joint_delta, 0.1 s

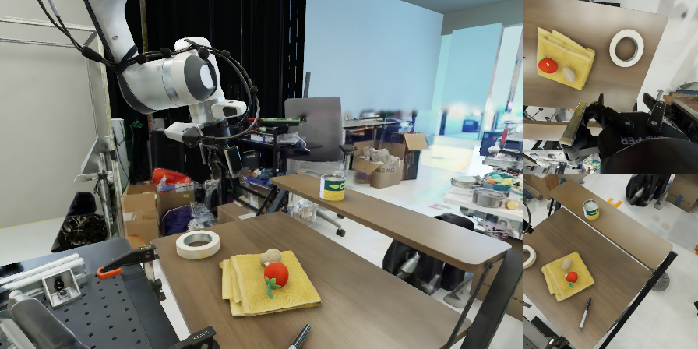R joints 17 28 8 -120 -24 158 40, 572 266 175, 21 1 -98, -9 100 -1, 88. Camera 255 -410 391, 52 82 -25, 85 -53 0

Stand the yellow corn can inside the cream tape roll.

R424536539598557422372500
